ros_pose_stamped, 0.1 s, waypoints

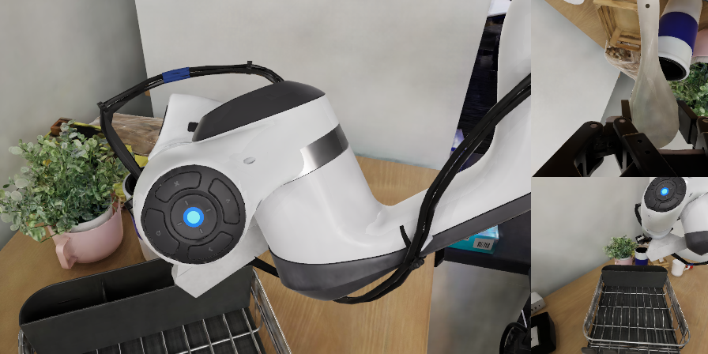R 716 -4 279, 36 -74 -57, 70 62 -36, 45. Camera 477 502 736, 19 -74 -64, -97 -25 0
pose: {position: {x: 0.7156, y: -0.0036, z: 0.2791}, orientation: {x: 0.290, y: 0.836, z: -0.328, w: 0.330}}
gripper: {position: 0.0449}

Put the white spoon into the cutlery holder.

pose: {position: {x: 0.7504, y: 0.0463, z: 0.2952}, orientation: {x: 0.345, y: 0.735, z: -0.337, w: 0.477}}
gripper: {position: 0.0044}
